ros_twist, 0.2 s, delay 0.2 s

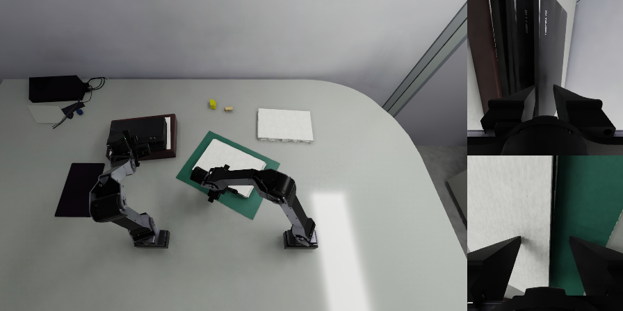R 240 27 39, 44 -7 -89, -80 43 -42, 63. L 391 397 147, 85 13 -51, 50 9 86, 25. Camera -198 -16 1028, 50 -1 -86, 0 -100 1

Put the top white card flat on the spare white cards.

right_twist: {linear: {x: -0.018, y: 0.014, z: 0.010}, angular: {x: 0.00, y: 0.00, z: 0.00}}
right_gripper: {position: 0.063}
left_twist: {linear: {x: -0.069, y: -0.012, z: 0.003}, angular: {x: 0.01, y: -0.03, z: 0.01}}
left_gripper: {position: 0.027}
